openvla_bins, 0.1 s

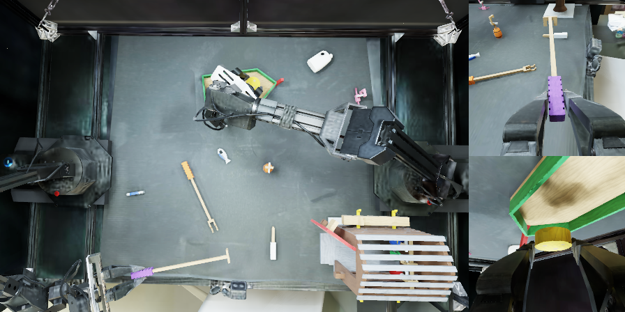R 51 -202 826, 42 -33 84, -71 -70 8, 39. L -230 289 728, 94 -16 30, 19 98 -6, 16. Camera 870, -2 -7 -100

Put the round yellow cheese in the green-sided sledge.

128 128 130 128 128 128 134 128 128 128 128 128 128 0
